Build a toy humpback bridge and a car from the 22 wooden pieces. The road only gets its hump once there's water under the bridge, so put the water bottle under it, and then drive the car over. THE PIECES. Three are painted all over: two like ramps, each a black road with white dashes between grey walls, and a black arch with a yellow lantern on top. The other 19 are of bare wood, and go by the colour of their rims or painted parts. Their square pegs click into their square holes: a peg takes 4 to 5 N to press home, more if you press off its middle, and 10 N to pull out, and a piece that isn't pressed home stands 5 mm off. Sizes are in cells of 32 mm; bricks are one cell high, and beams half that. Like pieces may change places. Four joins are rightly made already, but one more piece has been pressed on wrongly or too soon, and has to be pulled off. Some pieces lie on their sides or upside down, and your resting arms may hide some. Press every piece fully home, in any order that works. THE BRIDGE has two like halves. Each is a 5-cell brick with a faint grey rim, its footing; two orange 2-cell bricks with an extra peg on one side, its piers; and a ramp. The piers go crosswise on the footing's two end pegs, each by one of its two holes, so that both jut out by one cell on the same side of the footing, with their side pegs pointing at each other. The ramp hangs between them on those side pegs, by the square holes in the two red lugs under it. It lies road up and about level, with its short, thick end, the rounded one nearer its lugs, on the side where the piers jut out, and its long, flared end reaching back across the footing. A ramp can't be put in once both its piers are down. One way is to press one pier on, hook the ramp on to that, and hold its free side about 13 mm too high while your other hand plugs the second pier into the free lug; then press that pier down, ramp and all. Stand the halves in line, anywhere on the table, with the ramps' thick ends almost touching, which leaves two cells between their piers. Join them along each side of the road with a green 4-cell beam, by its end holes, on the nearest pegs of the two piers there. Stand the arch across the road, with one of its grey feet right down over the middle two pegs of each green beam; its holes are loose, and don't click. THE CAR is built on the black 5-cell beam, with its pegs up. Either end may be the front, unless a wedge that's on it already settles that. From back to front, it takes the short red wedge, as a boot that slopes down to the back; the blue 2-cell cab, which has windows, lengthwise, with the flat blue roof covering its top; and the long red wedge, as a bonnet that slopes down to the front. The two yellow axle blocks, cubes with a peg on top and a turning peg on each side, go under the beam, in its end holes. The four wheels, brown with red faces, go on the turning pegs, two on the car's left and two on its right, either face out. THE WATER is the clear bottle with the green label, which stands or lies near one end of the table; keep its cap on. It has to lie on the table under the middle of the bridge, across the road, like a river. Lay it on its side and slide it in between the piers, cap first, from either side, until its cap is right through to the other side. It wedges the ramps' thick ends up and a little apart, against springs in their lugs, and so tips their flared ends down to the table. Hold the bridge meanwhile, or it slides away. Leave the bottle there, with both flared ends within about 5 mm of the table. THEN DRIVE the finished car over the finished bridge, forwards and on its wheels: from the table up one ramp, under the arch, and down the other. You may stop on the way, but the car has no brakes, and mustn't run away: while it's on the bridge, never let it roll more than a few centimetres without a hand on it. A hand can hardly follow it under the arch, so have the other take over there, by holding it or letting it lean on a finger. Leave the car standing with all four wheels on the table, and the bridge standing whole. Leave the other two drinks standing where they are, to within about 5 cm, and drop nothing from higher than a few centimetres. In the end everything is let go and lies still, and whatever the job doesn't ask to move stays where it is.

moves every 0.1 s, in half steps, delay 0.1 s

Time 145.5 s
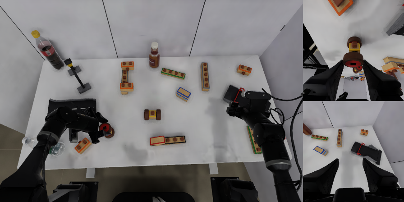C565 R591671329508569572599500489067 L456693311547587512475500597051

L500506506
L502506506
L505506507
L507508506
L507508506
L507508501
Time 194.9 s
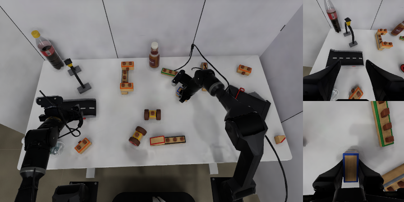C565 R542709359478596515557500582031 L421669325492569572599502510067

R489442435499476498490
R492454423498470496490
R494460416498468496490
R495460413499468498490
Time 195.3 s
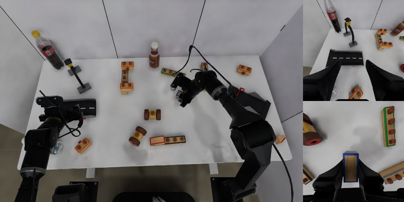C565 R539701349477597512546500589031 L421669325492569572599502510067

R499462412497468499490
R500464409497468499490
R500468409498468501490
R498470406498466501490
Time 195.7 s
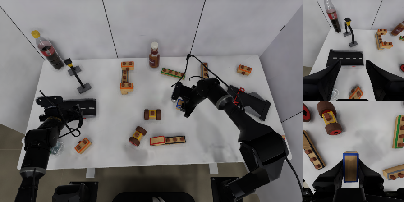C565 R539696336477597509530498595031 L421669325492569572599502510067

R500474405496466502490
R503476406496468502490
R506480405496468502490
R508482408497468503490
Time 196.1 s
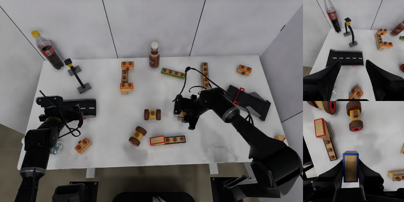C565 R539693321476597505513498599031 L421669325492569572599502510067

R508486415497470503490
R505488438496478502490
R501496450498484501490
R497502456499486503490
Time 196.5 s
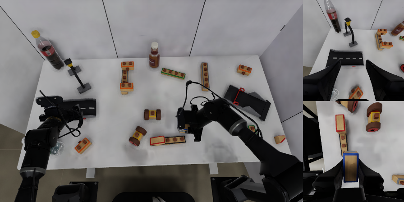C565 R540692310475597501499499600031 L421669325492569572599502510067

R496506458499486503490
R495502472499490503490
R491502484499494503490
R488502492
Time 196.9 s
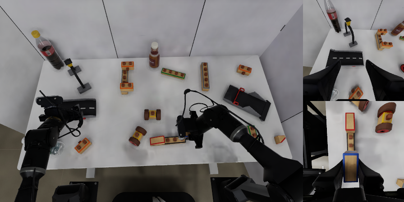C565 R540695304475597499493500600031 L421669325492569572599502510067

R487504495
R488508496
R490510496
R490512496
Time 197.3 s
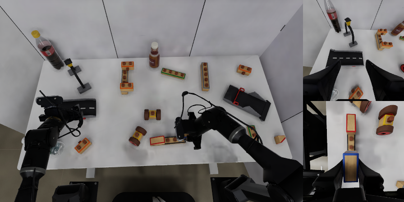C565 R539696303475597500491498600031 L421669325492569572599502510067

R491506495
R494502496
R497498497
R497498497
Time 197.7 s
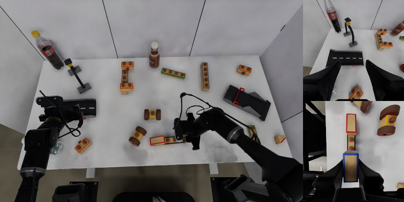C565 R538697303475597500491498600031 L421669325492569572599502510067

R498498496
R498498496
R498498494
R498498496
R498496496
R497496497
R497496497
R497496497
R497496497
R483498496
R468500496
R458500498
R454498504
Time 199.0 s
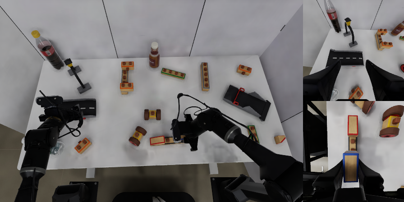C565 R535699302475597497491501600031 L421669325492569572599502510067

R468496507
R471496508
R473496509
R473496509501498502490
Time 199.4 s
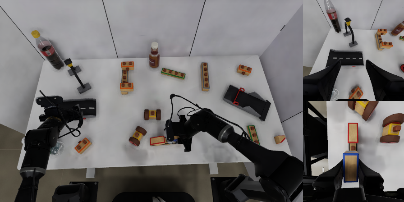C565 R530699301475597497492501600031 L421669325492569572599502510067

R480494508
R488498507
R490500506
R491504506
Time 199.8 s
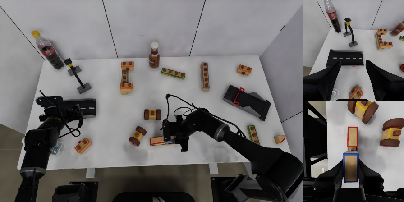C565 R527700302475597496491502600031 L421669325492569572599502510067

R491506506
R493506503
R494508502
R496506500
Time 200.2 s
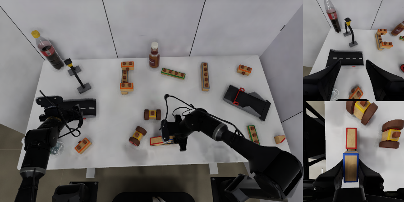C565 R526701302474597497490500600031 L421669325492569572599502510067

R499504498
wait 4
R497502499
R493504499
R493506499
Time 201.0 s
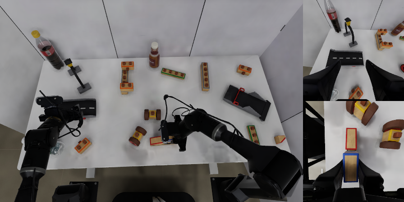C565 R525702302474597497490501600031 L421669325491569572599502510067

R496506500
R498504501
hold
hold
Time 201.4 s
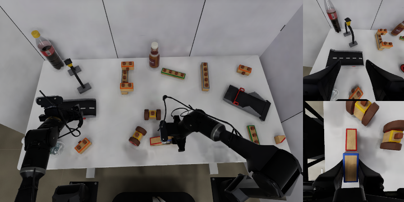C565 R525703302474597497491500600031 L421669325491569572599502510067

hold
R502502499
R502504499
R500504500
R500504500
R500504500
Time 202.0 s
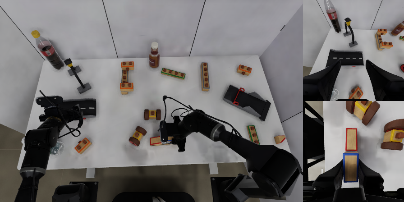C565 R525703302474597497491501600031 L421669325492569572599502510067

R500506500
R500506500
R500508500
R500508500
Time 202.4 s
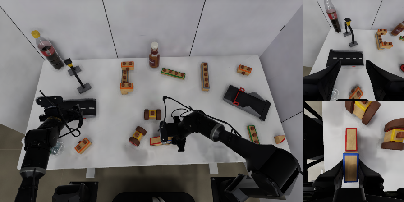C565 R525704302474597497491501600031 L421669325492569572599502510067

R500508500
R500506500
R500506500
R502504499
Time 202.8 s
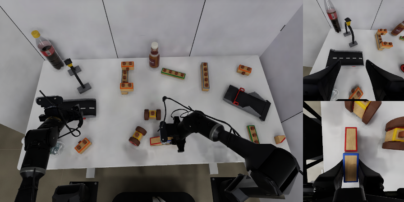C565 R525705302474597497492501600031 L421669325491569572599502510067

R502504499
hold
hold
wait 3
R505508496498500496490
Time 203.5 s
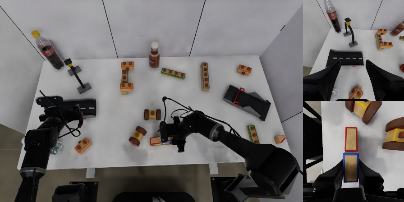C565 R525705302474597497491501600031 L421669325491569572599502510067

R509514490496498495490
R511516489495498493490
R514518488493498492490
R514520486493498492490
R516522485492498490490
R516522485492498490490
R516520485492498490490
R516520485493498492490
R516520485493498492490
R523532478488498487490
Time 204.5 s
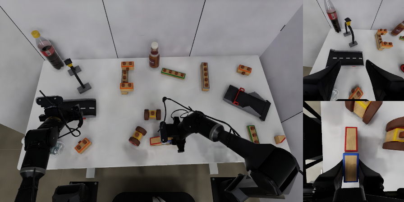C565 R525706302474596497491500600031 L421669325491569572599502510067

R531544470484496483490
R539552463480496478490
R544556458478496477490
R540552460480496478490
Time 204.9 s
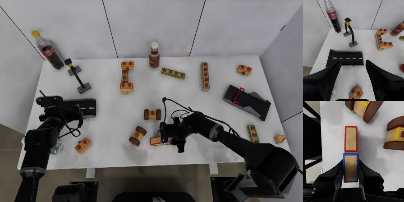C565 R525707302474597497491501600031 L421669325491569572599502510067

R540548460481496480490
R523524478489498489490
R505498496498500496490
R506502493
R511512489495498493490
R508506493496498495490
R505498496499498498490
R502498499
R498500501503500501490
R500492500
R502484499500500500490
R502478499
R502470499
R500470500
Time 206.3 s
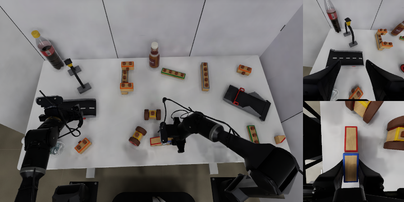C565 R525707302474597497491501600031 L421669325491569572599502510067

R498472505
R497476508
R495476509
R495476509
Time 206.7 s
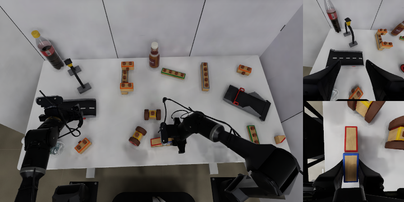C565 R525706301475597496491502600031 L421669325491569572599502510067

R495478509
R495478509
R495476509
R495478509
R495478509
R495478509
R495478509
R495478509
R497480508
R500488504
R501494502
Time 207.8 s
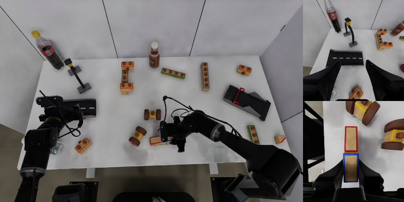C565 R524704302473596497492501600031 L421669325491569572599502510067

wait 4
R501504502
R500512500
R500516500
R502522499
R502526499
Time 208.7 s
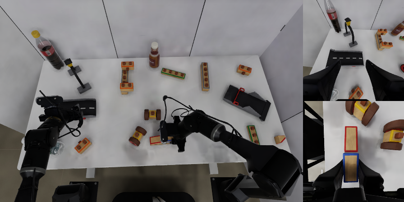C565 R524703302473596498492500600031 L421669325491569572599502510068

R504528498
R503524497
R503518497
R503516497497498499517
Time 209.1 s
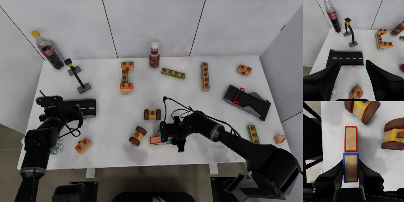C565 R525705302474596498492500600031 L421669325491569572599502510068

R503516497497498499517
R503516497497498499512
R501514497
R500516496
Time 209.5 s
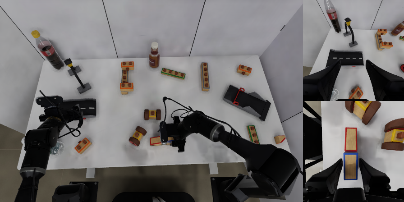C565 R525705302474596498491499600047 L421669325491569572599502510068

R502516495
R503514497
R503514497
R503516497
R501516497
R501514497
R503514497
R503514497
R500514496
R500514496
R503514497
R503514497
R501514497
R501514497
R507488497497502497500
R512460497
R520434507502510499500
R526422517506516500500
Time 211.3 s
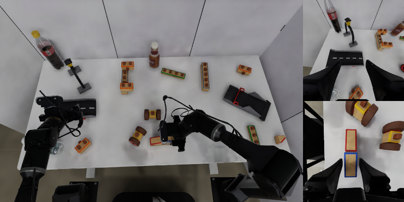C565 R525701302473596498491499600047 L421669325491569572599502510068

R536424531510528503500
R540428540513536505500
R546432544515542509500
R546434544515544511500
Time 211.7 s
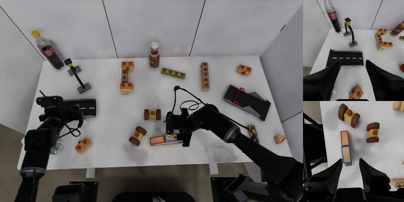C565 R529687307471595509506493600047 L421669325491569572599502510068

R549434541515544511500
R552434537515544511500
R555432534516544513500
R556432531516544513500
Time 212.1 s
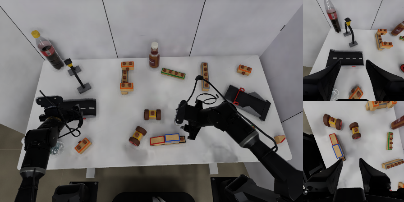C565 R536675314468591526530484594047 L421669325491569572599502510068

R558436526516544513505
R560440525514544514505
R563456526509544511500
R563472528504546509500
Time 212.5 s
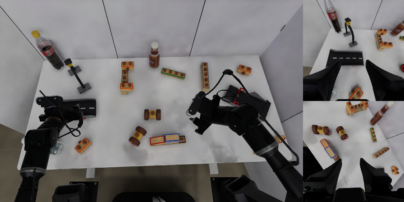C565 R545664318469586542553479582051 L421669325491569572599502510068

R566490529500546506500
R569502530495548504500
R572508529495548504500
R573510526495550504500
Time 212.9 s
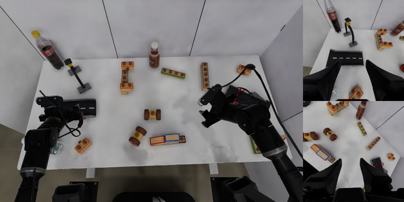C565 R556661322478584549573481566051 L421669325491569572599502510068

R573510524495548504500
R574510522493550505500
R575512519493548505500
R576512517495548504500
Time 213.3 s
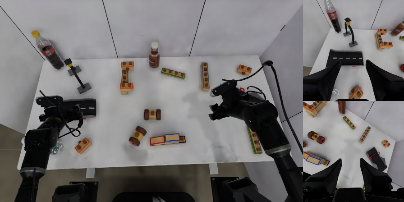C565 R567661325489585552589485544051 L421669325491569572599502510068

R575512515495548504500
R576514512496550506500
R577514508496550506500
R578514505496550506500
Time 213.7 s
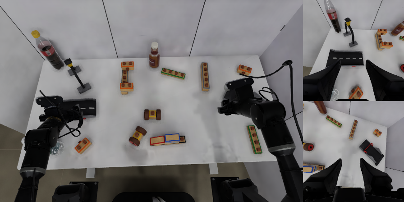C565 R579661327500585553598488518051 L421669325491569572599502510068

R577514503497548503500
R578514501497548503500
R578514496497548503500
R578514494498548505500
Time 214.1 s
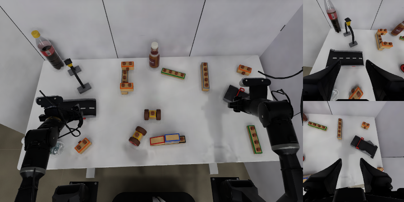C565 R591661326512585551599491491051 L421669325491569572599502510068

R576514491498550505500
R577514488498550505500
R576512484500548504500
R577510482500548504500
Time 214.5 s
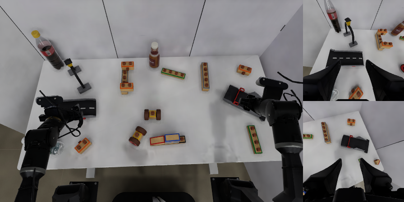C565 R602662324523585547593495464051 L421669325491569572599502510068

R574510481502548504500
R575510476502548504500
R574512474502548504500
R573516472501548502500
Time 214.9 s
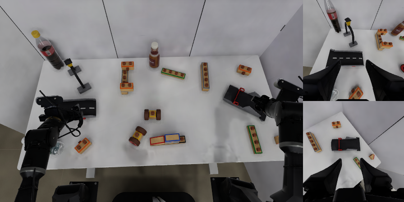C565 R613662320533584542581498441051 L421669325491569572599502510068

R572532475499550503500
R570548476497550503500
R566570477495546504500
R561582480495544504500
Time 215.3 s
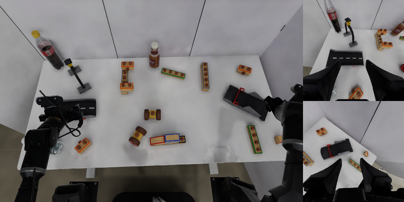C565 R624665316542585533561500421051 L421669325491569572599502510068

R546572486494532502500
R543572483494532502500
R545578477494532502500
R541572479494530502500
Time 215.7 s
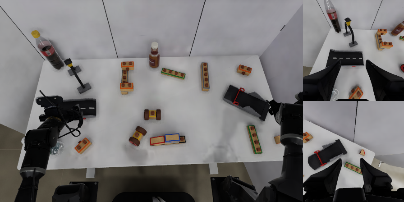C565 R631674313546586523544500410051 L421669325491569572599502510068

R539576473495530504500
R537578470497530503500
R533576469497528503500
R527570470497526503500
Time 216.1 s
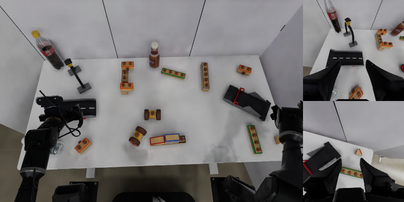C565 R637685309548587513527500404051 L421669325491569572599502510068

R521560472497522503500
R515554474494518502500
R512548478494514502500
R510538481494510502500
